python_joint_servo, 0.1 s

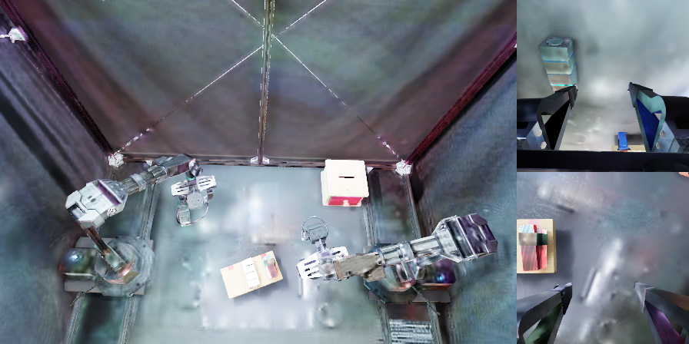R joints 13 -14 27 -19 74 87, 0 -168 180, 29 11 -95, 35 -94 0, 60. L joints 50 9 22 -13 69 129, 223 222 81, -26 -7 -96, 28 -96 -1, 61. Camera -226 22 1221, 45 -1 -89, 2 -100 2
right.servo_j([0.219, -0.238, 0.466, -0.329, 1.295, 1.518])
right.gripper.move(0.060)
left.servo_j([0.876, 0.149, 0.385, -0.235, 1.197, 2.249])
left.gripper.move(0.061)

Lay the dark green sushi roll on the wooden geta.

right.gripper.move(0.061)
left.servo_j([0.897, 0.140, 0.395, -0.221, 1.189, 2.258])
left.gripper.move(0.063)
